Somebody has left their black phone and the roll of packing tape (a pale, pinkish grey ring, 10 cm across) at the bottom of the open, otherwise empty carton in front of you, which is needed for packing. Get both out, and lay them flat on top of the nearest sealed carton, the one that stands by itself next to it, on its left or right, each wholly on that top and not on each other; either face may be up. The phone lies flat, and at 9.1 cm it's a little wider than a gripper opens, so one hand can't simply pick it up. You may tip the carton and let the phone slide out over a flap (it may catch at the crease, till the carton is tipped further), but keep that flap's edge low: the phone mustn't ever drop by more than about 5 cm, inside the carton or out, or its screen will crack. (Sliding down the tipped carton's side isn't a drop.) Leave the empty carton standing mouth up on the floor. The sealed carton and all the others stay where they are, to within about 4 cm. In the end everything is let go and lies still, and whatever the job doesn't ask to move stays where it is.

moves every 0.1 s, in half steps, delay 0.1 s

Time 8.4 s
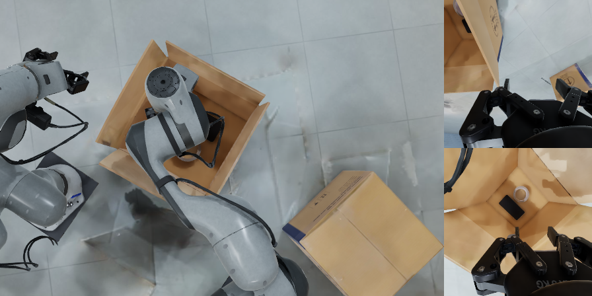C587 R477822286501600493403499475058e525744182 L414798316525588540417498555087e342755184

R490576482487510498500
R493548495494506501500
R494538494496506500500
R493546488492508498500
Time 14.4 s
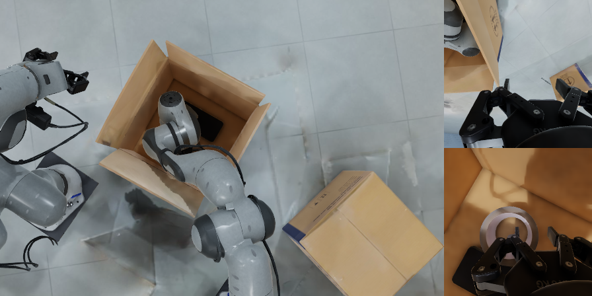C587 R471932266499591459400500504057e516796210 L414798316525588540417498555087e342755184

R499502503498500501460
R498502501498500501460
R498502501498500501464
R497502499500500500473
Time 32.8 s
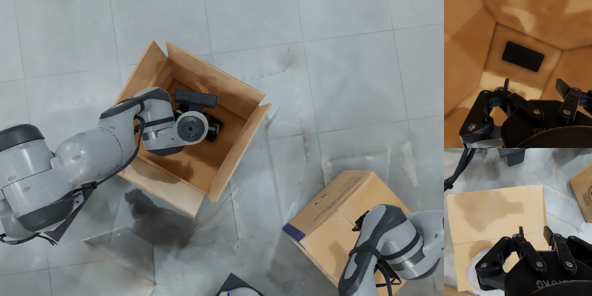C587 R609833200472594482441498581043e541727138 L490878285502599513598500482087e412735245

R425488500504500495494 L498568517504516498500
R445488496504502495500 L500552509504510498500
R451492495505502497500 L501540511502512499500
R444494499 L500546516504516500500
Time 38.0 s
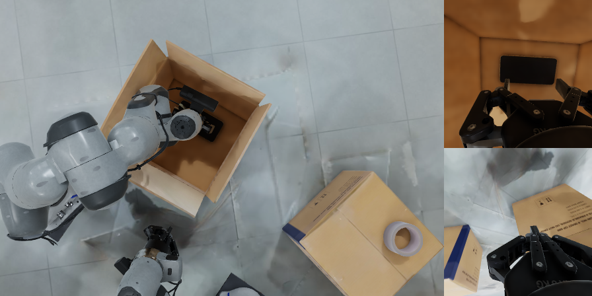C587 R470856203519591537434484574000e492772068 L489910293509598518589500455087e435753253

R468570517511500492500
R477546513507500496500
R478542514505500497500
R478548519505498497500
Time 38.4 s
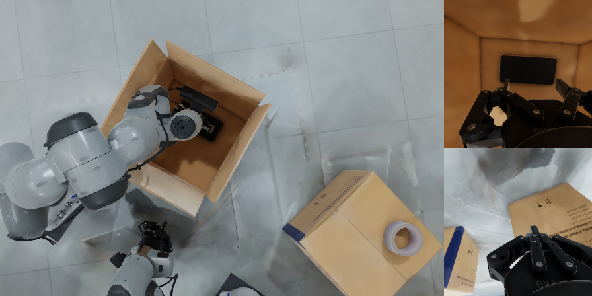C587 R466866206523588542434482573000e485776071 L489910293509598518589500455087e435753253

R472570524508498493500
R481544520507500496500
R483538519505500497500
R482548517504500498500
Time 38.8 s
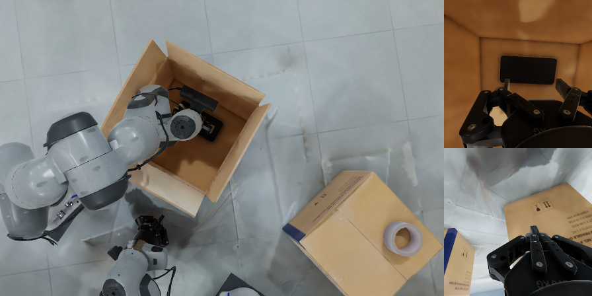C587 R463876210526585546432482571000e476782075 L489910293509598518589500455087e435753253

R480568527505500497500
R484568541505500497500
R483564539504498498500
R482560533504498498500
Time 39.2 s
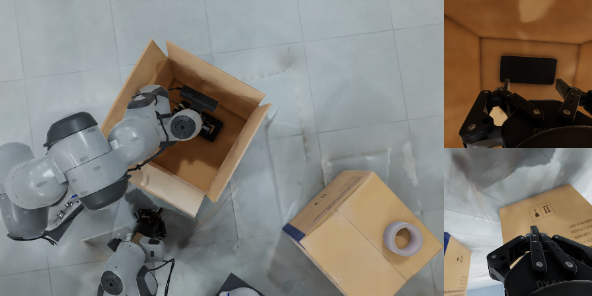C587 R460889215528582549432481571000e469789080 L489910293509598518589500455087e435753253

R485562535
R486564537
R487562539502500499500
R485560540
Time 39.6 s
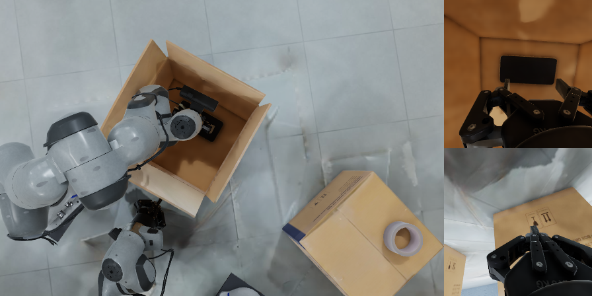C587 R459901223529581550431481570000e461799088 L489910293509598518589500455087e435753253

R486562537
R487562535503498501500
R486562537
R486564537502498499500
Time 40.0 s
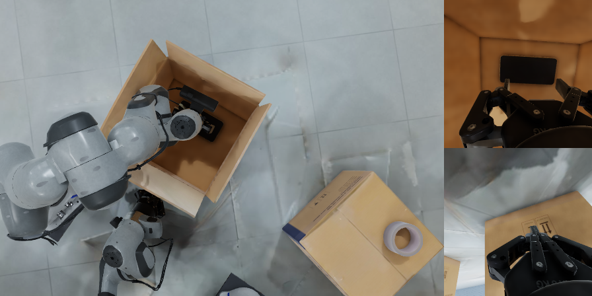C587 R458913230530580552431481570000e456808097 L489910293509598518589500455087e435753253

R486560537e479528557
R488536525e484502545
R491524521501500502500
R492522518
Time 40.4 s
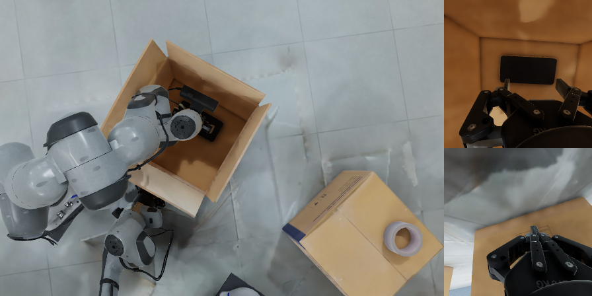C587 R457923237531579552430481569000e452815106 L489910293509598518589500455087e435753253

R494530519
R496524518503500501500e491500534
R498508517e489480538
R498500513
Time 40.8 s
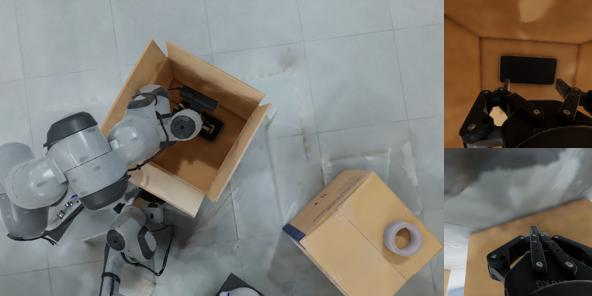C587 R457928240531579553430481569000e451817111 L489910293509598518589500455087e435753253

R503498514
R498500505
R497502506e496486518
R499502510e495484523
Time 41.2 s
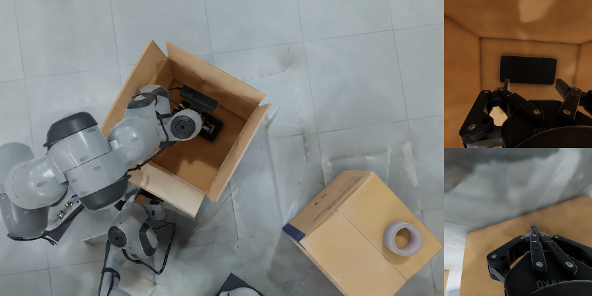C587 R458928242531579553430481569000e450814116 L489910293509598518589500455087e435753253

R503500514
R501498513
R493500504
R494500501
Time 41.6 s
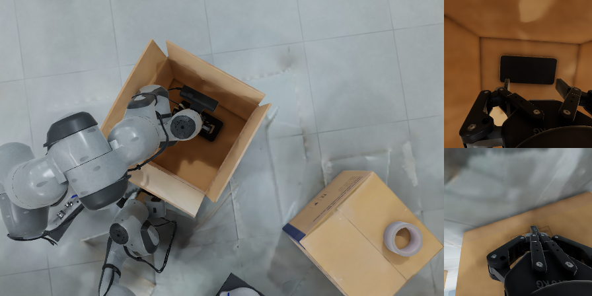C587 R459928245531579553430481569000e449813119 L489910293509598518589500455087e435753253

R494500501
R496500500
R496500500
R496500500
R496500500
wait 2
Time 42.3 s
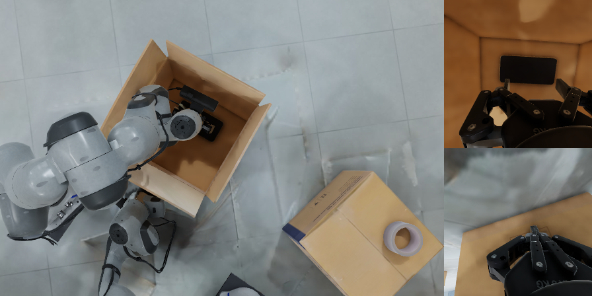C587 R459928245530579553430480569000e449813119 L489910293509598518589500455087e435753253

hold
L514522517507502496500
L528544535514504492500
L530552534516504491500
L531552531516502491500
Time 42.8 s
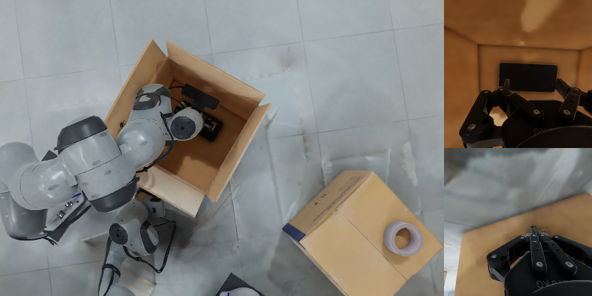C587 R459928245530579553430480569000e449813119 L492915297512597523588500453087e440759251

L530542538516502491500
L529540536514502492500
L528548530514502492500
L528542535516502491500
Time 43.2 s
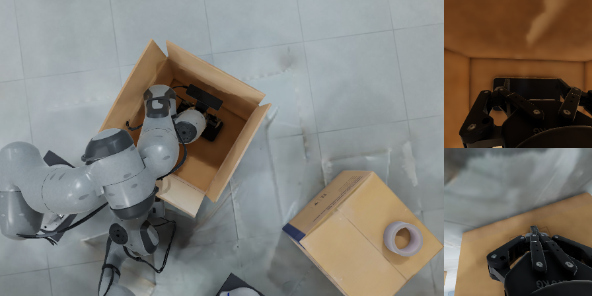C587 R459928245530579553430480569000e449813119 L498924304518593532588500452087e450773245

L527542533514502492500
L518540520508502493500
L510530515505502497500
L507524512505500497500
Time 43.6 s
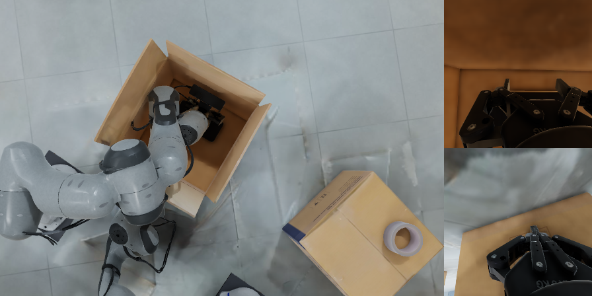C587 R459928245530579553430480569000e449813119 L502931309522589539587500450087e455786240

L506522506
L502520504
L502516504
L502516504
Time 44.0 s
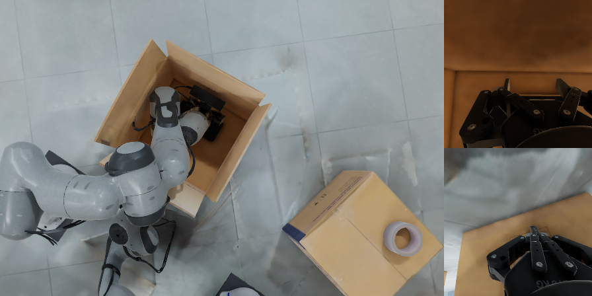C587 R459928245530579553430480569000e449813119 L503935310523588541587500451087e457791239

L501520502
L500520500
L500516500
L503508501
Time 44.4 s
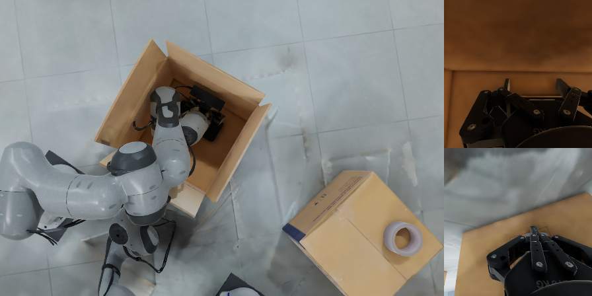C587 R459928245530579553430480569000e449813119 L503938310523588541587500451087e457793239

L503504501
hold
hold
hold
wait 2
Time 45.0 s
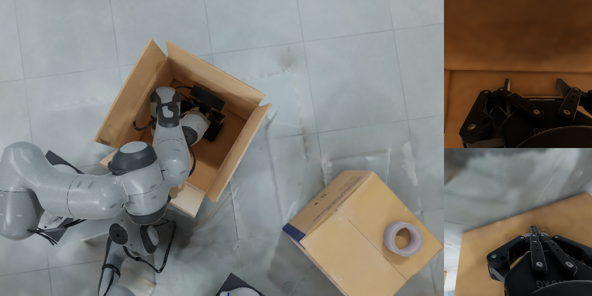C587 R459928245530579553430480569000e449813119 L503939310523588541587500451087e457794240

L500504500
L500506500
L500506500
L500506500
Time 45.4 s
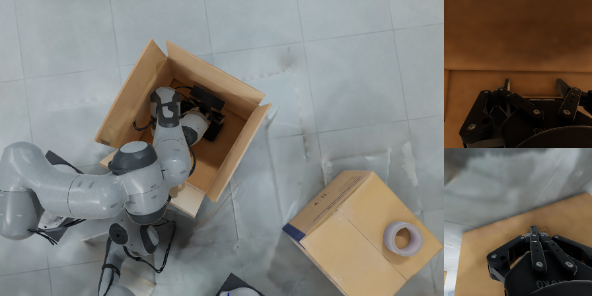C587 R459928245530579553430480569000e449813119 L503939310523588541587500451087e458795240

L500506500
L500508500
L500508500
L500506500
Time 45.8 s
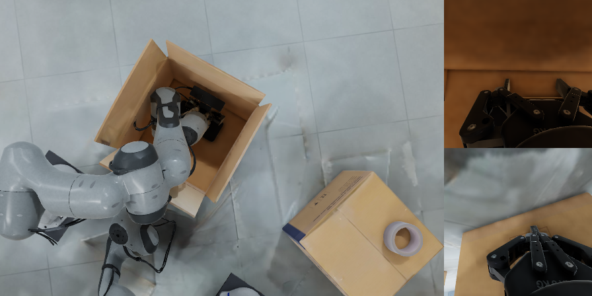C587 R459928245530579553430480569000e449813119 L503941310523588541587500451087e458796240

L502506499
L502506499
L500506500
L500506500
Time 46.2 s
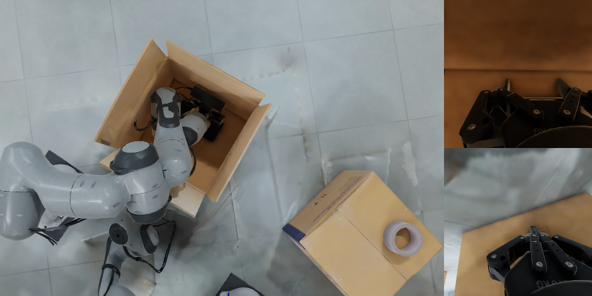C587 R459928245530579553430480569000e449813119 L503942310523588541587500450087e458797240

L500506500
L500508500
L500500500
hold
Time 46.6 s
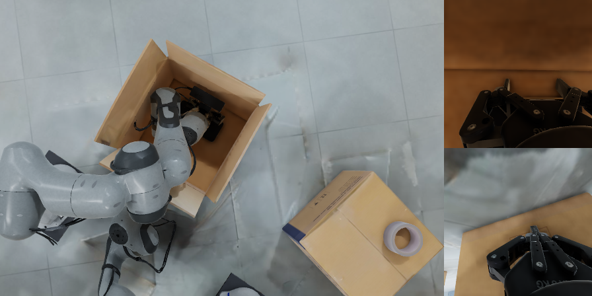C587 R459928245530579553430480569000e449813119 L503942310523588541587500450087e458798240

L499498498
L497496499
L497496499
L496494497
L497492495
L492492490
L491494487
L488496482499500503500
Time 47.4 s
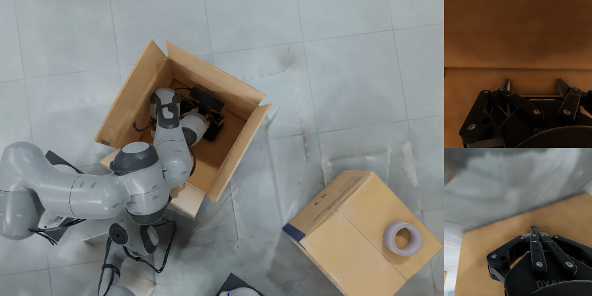C587 R459928245530579553430480569000e449813119 L502942309523588541587500451087e458797239

L486498478496500502500
L485498472493500504500
L482502467489500506500
L480504463489500508500
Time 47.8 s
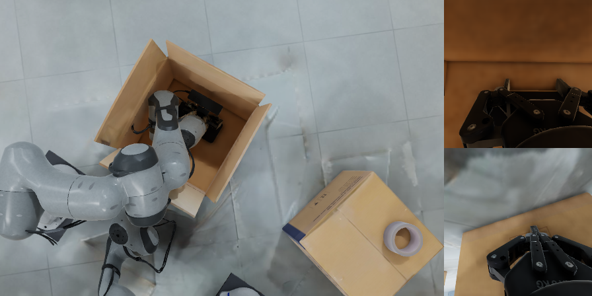C587 R459928245530579553430480569000e449813119 L500941305522590539587500450087e458794239

L481506465489500508500
L481506465489500506500
L481506465489500506500
L482504467489502506500
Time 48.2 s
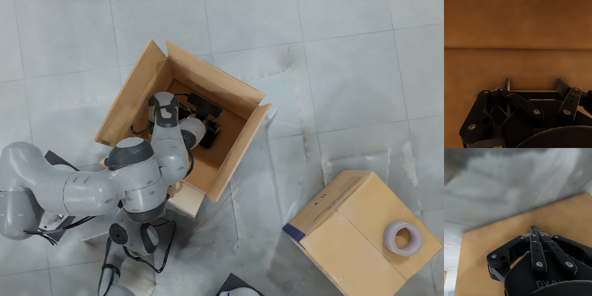C587 R459928245530579553430480569000e449813119 L498941300519593532587500450087e456789242

L482502464489502508500
L482502467489500508500
L481502469490500508500
L483502468489500506500
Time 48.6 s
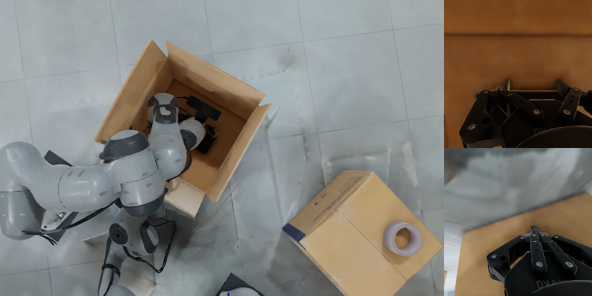C587 R459928245530579553430480569000e449813119 L495942294515595526586500450087e455785246

L482502467489500506500
L482500467489500506500
L483500468490500508500
L482502467490500508500
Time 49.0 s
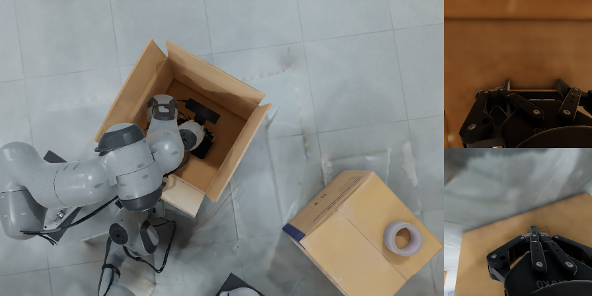C587 R459928245530579553430480569000e449813119 L492942288512597520586500450087e453782250

L483502468489500506500
L482500471489500506500
L481500469488500507500
L483500468490500508500
